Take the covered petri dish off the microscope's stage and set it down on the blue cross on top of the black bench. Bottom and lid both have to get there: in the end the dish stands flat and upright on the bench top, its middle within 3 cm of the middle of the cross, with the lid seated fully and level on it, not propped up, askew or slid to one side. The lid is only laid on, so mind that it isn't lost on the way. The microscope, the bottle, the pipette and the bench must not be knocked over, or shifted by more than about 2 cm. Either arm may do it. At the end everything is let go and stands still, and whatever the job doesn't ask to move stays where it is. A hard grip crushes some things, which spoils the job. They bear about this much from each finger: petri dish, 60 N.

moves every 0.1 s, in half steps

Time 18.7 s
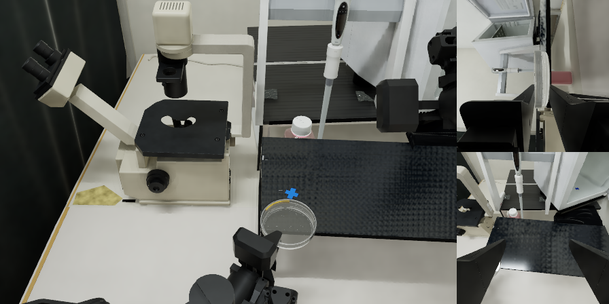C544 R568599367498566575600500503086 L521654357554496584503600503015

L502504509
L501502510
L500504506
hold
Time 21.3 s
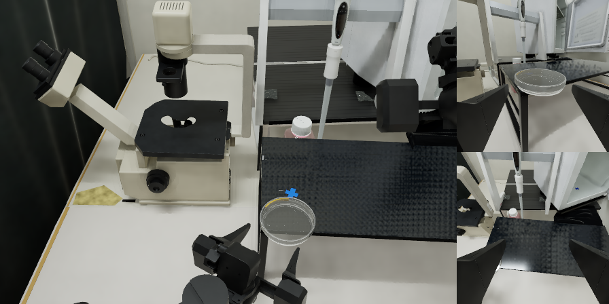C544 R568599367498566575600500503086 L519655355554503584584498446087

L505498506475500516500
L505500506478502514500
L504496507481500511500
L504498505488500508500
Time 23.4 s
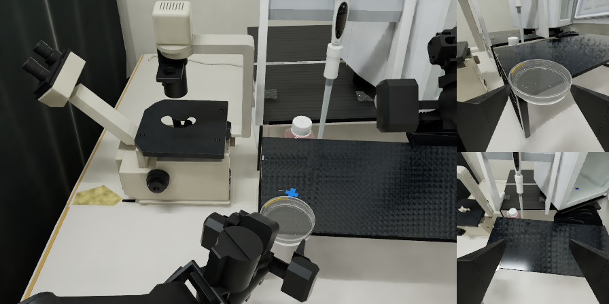C544 R568599367498566575600500503086 L521656359552530580584500445082

L502500499500500500492
L501498502500500500495
L500500500500500500492
L500500500500500500495
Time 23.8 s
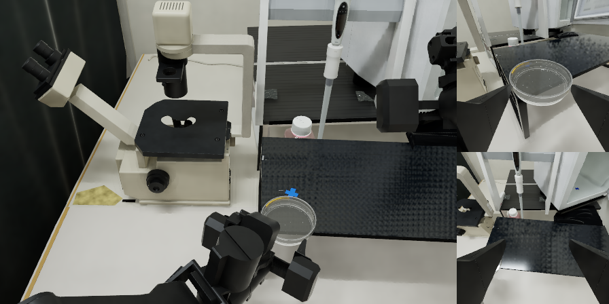C544 R568599367498566575600500503086 L522655359552529580584499445080

L502498512500500500495
L504498523500500500506
L506494529
L506498526
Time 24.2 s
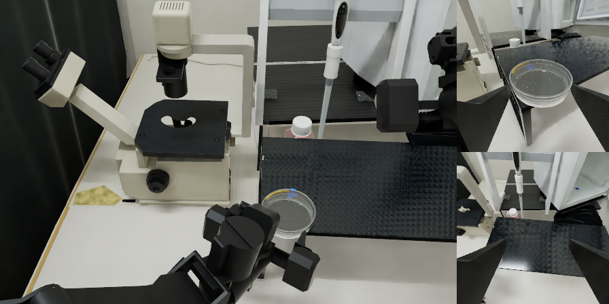C544 R568599367498566575600500503086 L522655364552529580584499446080

L506496526
L504498526
L505498525
L505500522
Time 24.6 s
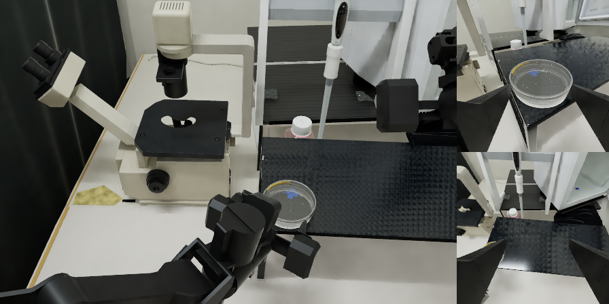C544 R568599367498566575600500503086 L523655369552529580584499446080

L503500519
L503498516
L503500510
L503500510
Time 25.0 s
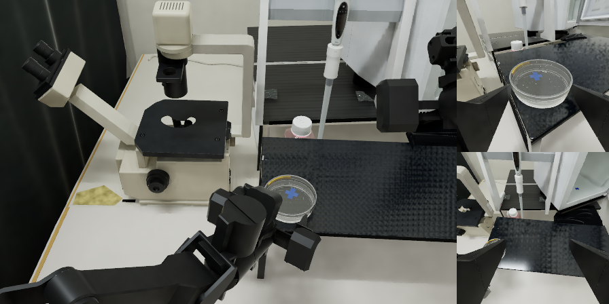C544 R568599367498566575600500503086 L524655372552530580584499446080

L503500510
L502502512
L502500512
L502500512
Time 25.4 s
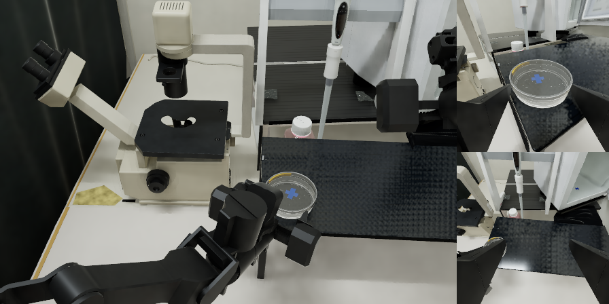C544 R568599367498566575600500503086 L524655374552530580584499446080

L502500509
L502500509
L502502509
L503500510
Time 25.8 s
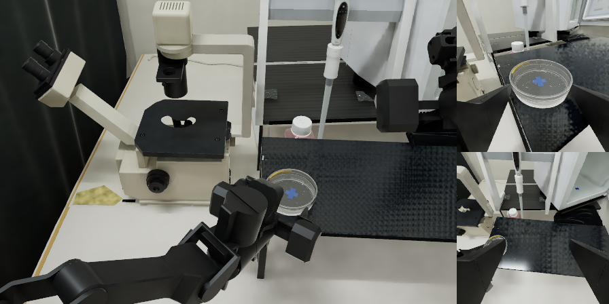C544 R568599367498566575600500503086 L524655376552530580584499446080

L502500509
L502498509
L501500510
L504500507
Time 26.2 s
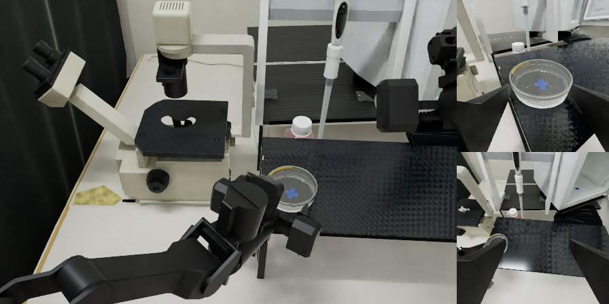C544 R568599367498566575600500503086 L525654377552530580584499446080

L501500504
hold
L500502497
L499502496
L499502496
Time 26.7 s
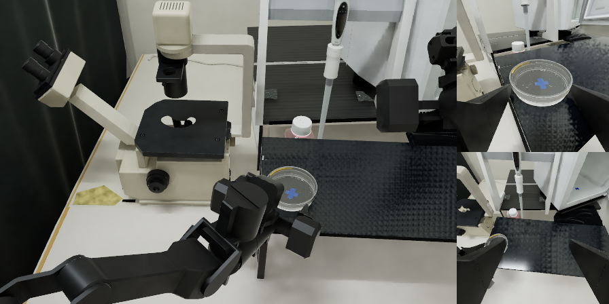C544 R568599367498566575600500503086 L525655377552530580584499446080

hold
hold
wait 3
L500498500501500502514
L500500500501500502506
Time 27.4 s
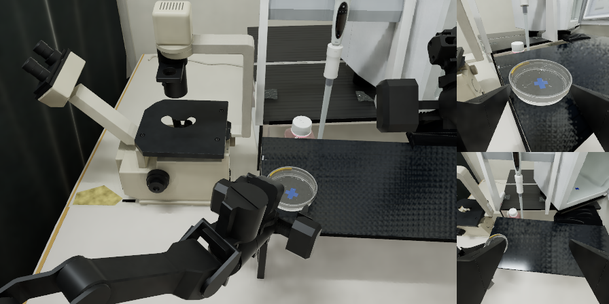C544 R568599367498566575600500503086 L525655377552530580584499446084

hold
hold
hold
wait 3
L492500491
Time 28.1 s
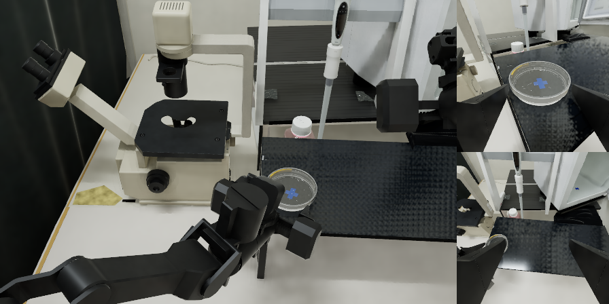C544 R568599367498566575600500503086 L525655377552530580584500445086

L486498480
L485494476
L491496484
L491490487
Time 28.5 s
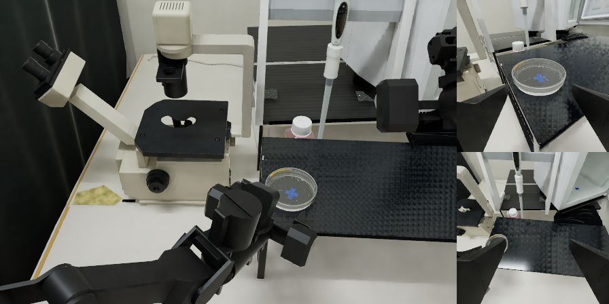C544 R568599367498566575600500503086 L522654373552530580584500445086

L491478487
L490474485
L491474484
L490476485
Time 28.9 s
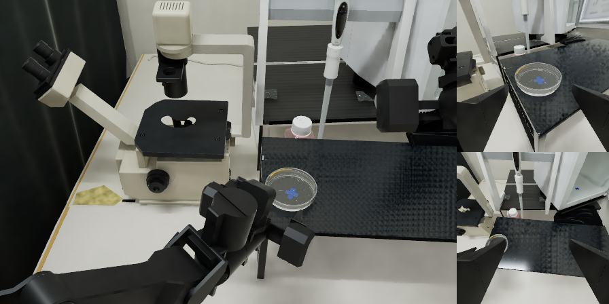C544 R568599367498566575600500503086 L520649370552530580584500445086

L490480488
L492480488
L492476488
L491474487
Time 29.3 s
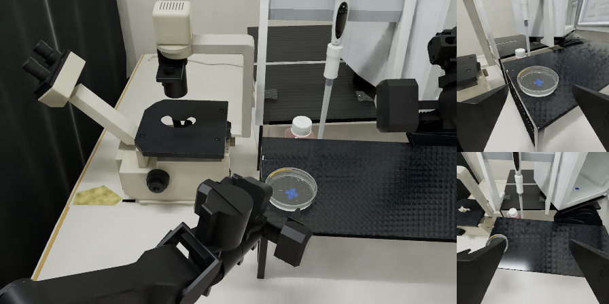C544 R568599367498566575600500503086 L519645368552530580584500445086

L491474487
L491472487
L491472487
L494480490
